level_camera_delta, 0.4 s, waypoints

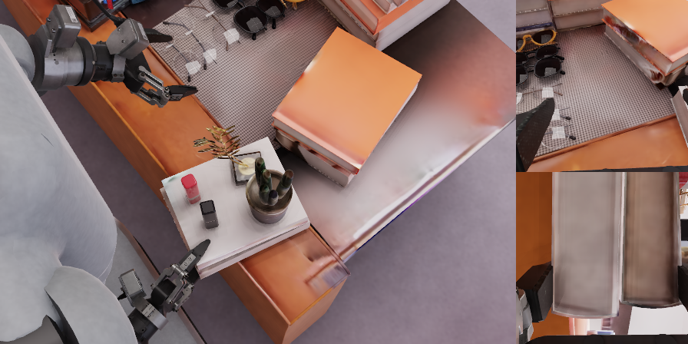R -80 1015 262, 64 0 76, 0 -100 0, 80. L -115 887 529, 74 59 32, 42 -4 -91, 100. Camera 1055, 0 93 36, 100 0 0

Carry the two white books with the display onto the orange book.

R499493500500499500459
